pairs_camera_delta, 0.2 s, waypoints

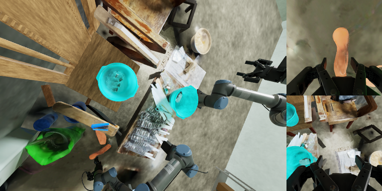R 588 -168 610, -60 -42 68, 65 -75 11, 88. L -485 699 1098, -40 -13 91, -33 -90 -28, 67. Camera 1202, 40 13 -91

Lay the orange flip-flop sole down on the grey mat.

R: rotation rx=+0.0 ry=+0.1 rz=-0.1 | L: position x=-9 y=-16 z=+2 rotation rx=-0.4 ry=-0.2 rz=+0.8 grip=+20
